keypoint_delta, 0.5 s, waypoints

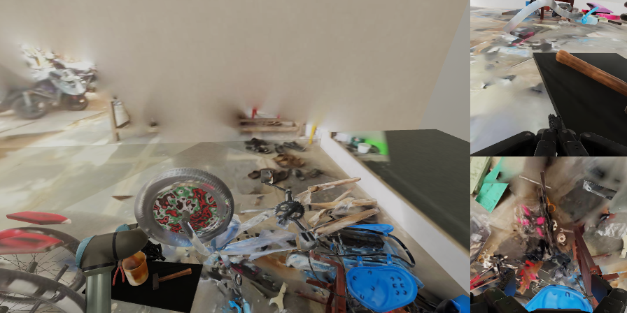R 426 769 298, 24 89 38, -83 -1 55, 88. L -440 1186 940, 82 46 -33, -33 -7 -94, 0. Camera 1201, 0 46 89, 100 0 0

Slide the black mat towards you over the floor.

L494499471495501489499502497
